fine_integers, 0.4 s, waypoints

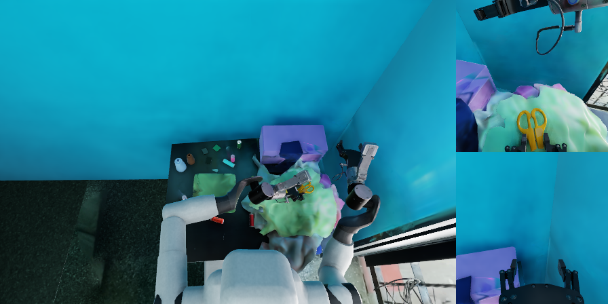R 531 -454 292, 93 -25 -26, -26 -96 0, 71. L 395 -255 150, 21 -77 -61, -96 -26 0, 30. Camera 75 50 1198, 45 0 -90, -4 -100 -2
53099,-45381,29164,23478,-3133,18058,7060,39517,-25528,15042,19190,-14686,9532,3050

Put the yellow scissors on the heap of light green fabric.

53098,-45388,29159,23474,-3108,18068,7060,39523,-25570,15062,19166,-14673,9575,1087
